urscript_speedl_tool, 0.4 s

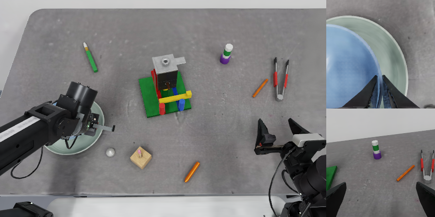R 297 571 254, -13 22 97, 98 16 9, 84. L -217 645 289, -7 90 43, 97 16 -17, 4. Camera 713, 0 89 46, 100 0 0

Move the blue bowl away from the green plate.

speedl(in_tool([0.000, 0.000, 0.000, 0.00, 0.00, 0.00]), a=5) # right
rq_move(0) # right
speedl(in_tool([0.035, -0.014, -0.076, 0.00, 0.01, 0.00]), a=5) # left
rq_move(255) # left
